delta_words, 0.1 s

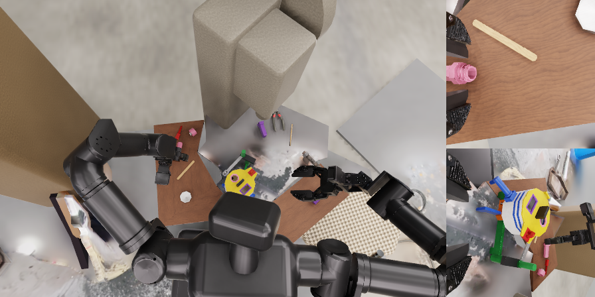R 272 1121 245, -81 57 11, 14 0 99, 54. L -194 1271 394, 2 98 19, -99 0 14, 42. Camera 1302, 1 95 32, 100 -1 0

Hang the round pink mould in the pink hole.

R right 0 tipaway 0 open 1 L right 1 down 7 away 1 tipaway 0 open 1
